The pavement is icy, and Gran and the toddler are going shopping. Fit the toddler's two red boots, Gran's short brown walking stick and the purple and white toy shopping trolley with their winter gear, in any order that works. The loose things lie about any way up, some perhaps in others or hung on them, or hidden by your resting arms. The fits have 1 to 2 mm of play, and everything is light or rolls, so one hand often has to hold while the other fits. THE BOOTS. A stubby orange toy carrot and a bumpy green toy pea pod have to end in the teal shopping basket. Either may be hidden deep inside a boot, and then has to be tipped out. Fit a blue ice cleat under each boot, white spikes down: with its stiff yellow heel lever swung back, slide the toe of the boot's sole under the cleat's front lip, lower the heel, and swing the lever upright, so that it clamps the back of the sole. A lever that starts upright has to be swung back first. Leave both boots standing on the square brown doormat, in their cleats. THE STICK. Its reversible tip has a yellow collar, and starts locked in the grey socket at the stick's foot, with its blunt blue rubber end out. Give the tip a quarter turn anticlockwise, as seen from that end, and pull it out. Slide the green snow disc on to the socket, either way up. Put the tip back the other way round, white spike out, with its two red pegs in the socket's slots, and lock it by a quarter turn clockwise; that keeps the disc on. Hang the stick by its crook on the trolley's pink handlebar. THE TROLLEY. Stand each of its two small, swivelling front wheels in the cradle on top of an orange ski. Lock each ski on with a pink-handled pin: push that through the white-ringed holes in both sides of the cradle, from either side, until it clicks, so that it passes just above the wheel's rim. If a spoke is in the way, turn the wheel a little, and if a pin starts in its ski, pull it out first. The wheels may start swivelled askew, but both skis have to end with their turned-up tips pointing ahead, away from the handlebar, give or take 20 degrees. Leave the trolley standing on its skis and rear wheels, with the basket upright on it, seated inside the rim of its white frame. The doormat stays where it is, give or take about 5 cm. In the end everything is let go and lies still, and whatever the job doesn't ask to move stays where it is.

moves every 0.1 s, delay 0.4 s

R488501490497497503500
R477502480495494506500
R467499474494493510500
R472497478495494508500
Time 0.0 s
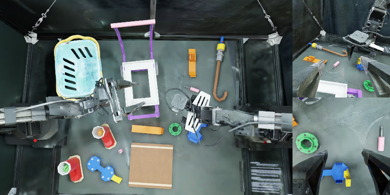C581 R543695269476596518541494591060 L499656278596501529529486405059

R471495477495494509500
R467495475495494510500
R462494469494493512500
R471494476496494509500
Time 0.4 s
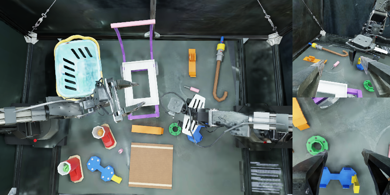C581 R537697263470595510535502594060 L499656278596501529529486405059

R471493477496495510494
R468492474495495511494
R463491469495494513500
R472491476496495510500
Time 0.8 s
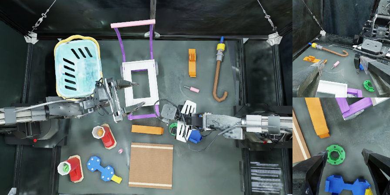C581 R527697255460592502528510595060 L499656278596501529529486405059

R471490476496496511500
R467490475496497512500
R462488469496496514500
R472489475497497511500
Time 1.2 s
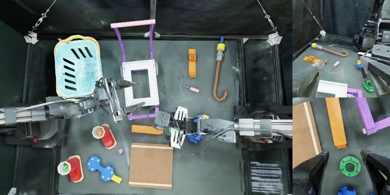C581 R518697247451587495521517596054 L499656278596501529529486405059

R471488476497498512495
R467487474497498513495
R462486470497498515500
R472487476498499512500
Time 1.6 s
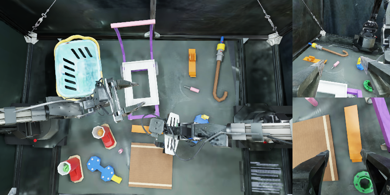C581 R509696240442581490516523596054 L499656278596501529529486405059

R471488478499501513500
R466487476500502515500
R463487472500502516500
R462490471503506517494
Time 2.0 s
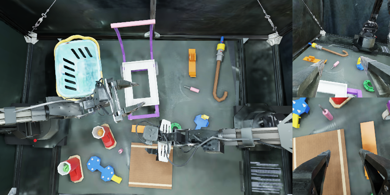C581 R500695233432573487511527596050 L499656278596501529528486405059

R461492473504510518494
R473491480502509514500
R479495485504510512500
R480500489508512511500
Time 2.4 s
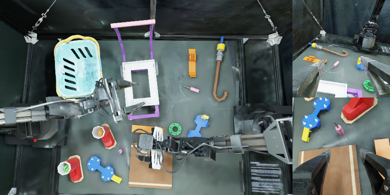C581 R489695226421561491508526596047 L499656278596501529529486405059

R487505489511514509494
R494505489510513507494
R497502491508511505500
R499499494505508503500
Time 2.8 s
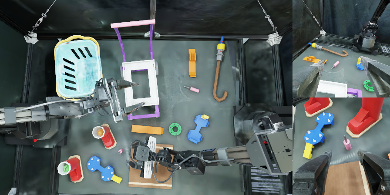C581 R481698222414550506518519596044 L499656278596501529529486405059

R500497496504506503500
R501495495503505503500
R500494494503504503500
R500494492503503502500
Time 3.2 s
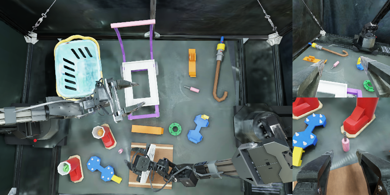C581 R481703221414546523530508595038 L499656278596501529529486405059

R500494491503502502500
R500493491503503502500
R499492492501502503500
R498490492
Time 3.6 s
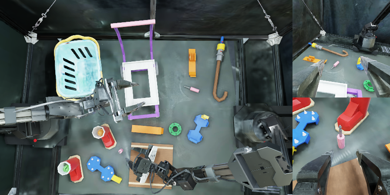C581 R482706222417545532537502593038 L499656278596501529529486405059

R497488492499499503500
R497488492499499503500
R496488492499499503500
R497489493
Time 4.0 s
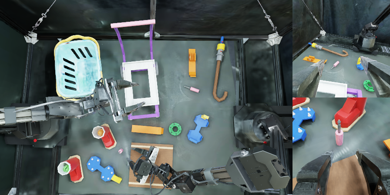C581 R483708222418544537540498592038 L499656278596501529529486405059

R498491495
R499492497
R499493499
R498493500
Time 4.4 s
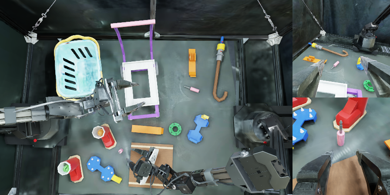C581 R483707220417543536539499592038 L499656278596501529529486405059

R499495500
R499497500
hold
hold
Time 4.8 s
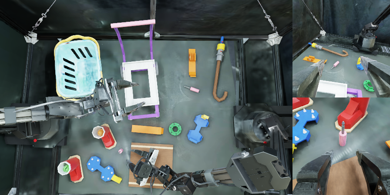C581 R483706220417543536539499592038 L499656278596501529529486405059

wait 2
R490493490496496503500
R481487480491492506500
R480487480492492506500
R480486480491491506500
R478485477490489506500
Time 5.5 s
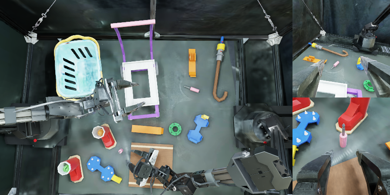C581 R482704218416542534538502592038 L499656278596501529529486405059

R480487482492491505500
R481486481492490504500
R481486476490488504500
R484488480492490503500
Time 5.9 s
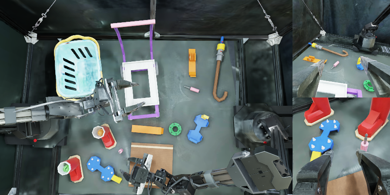C581 R475699208409538518526517595038 L499656278596501529529486405059

R485487478492489502500
R484487475491487500500
R487491481494489500500
R489494480494487497500
